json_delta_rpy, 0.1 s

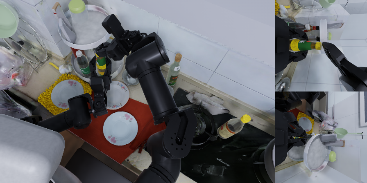R 534 194 289, -6 81 -58, 100 7 0, 0. L 556 206 203, 82 57 6, 57 -82 -3, 42. Camera 175 -227 974, 37 22 -90, 52 -86 0

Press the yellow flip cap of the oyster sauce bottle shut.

{"right": {"position": {"x": -0.7, "y": -8.1, "z": 4.9}, "rotation": {"roll": -0.1, "pitch": 0.2, "yaw": 0.1}}, "left": {"position": {"x": 0.2, "y": 0.7, "z": 0.0}, "grip": 0.00}}
